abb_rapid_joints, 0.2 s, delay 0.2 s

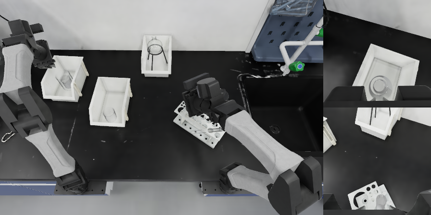R joints 26 65 48 -26 1 -1, 280 -158 128, 67 31 -67, 44 -90 2, 42. L joints 20 114 113 -51 4 1, 464 450 177, 61 15 -78, 29 -96 4, 13. Camera -141 -31 827, 52 0 -86, 0 -100 0
T_ROB_R: MoveAbsJ [26.4,64.7,48.2,-25.5,1.1,-0.8], vmax, fine, tool0;
T_ROB_R: g_MoveTo 42.3;
T_ROB_L: MoveAbsJ [20.1,113.8,113.1,-50.7,4.0,0.8], vmax, fine, tool0;
T_ROB_L: g_MoveTo 12.5;

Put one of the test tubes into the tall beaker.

T_ROB_R: MoveAbsJ [25.8,66.2,51.4,-25.0,1.5,-0.7], vmax, fine, tool0;
T_ROB_R: g_MoveTo 42.1;
T_ROB_L: g_MoveTo 13.4;
